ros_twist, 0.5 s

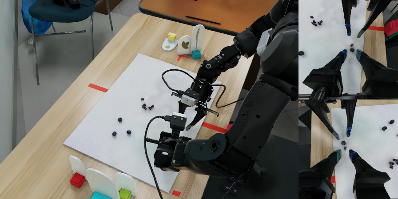R 220 68 44, 12 73 -67, 99 -16 0, 19. L 221 120 38, 10 -76 -64, -99 -13 0, 25. Camera 58 711 870, 28 -63 -73, -91 -40 0

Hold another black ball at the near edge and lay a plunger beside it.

right_twist: {linear: {x: 0.165, y: -0.131, z: 0.019}, angular: {x: 0.01, y: 0.02, z: -0.58}}
right_gripper: {position: 0.019}
left_twist: {linear: {x: 0.214, y: -0.007, z: 0.036}, angular: {x: 0.00, y: 0.01, z: 1.05}}
left_gripper: {position: 0.026}
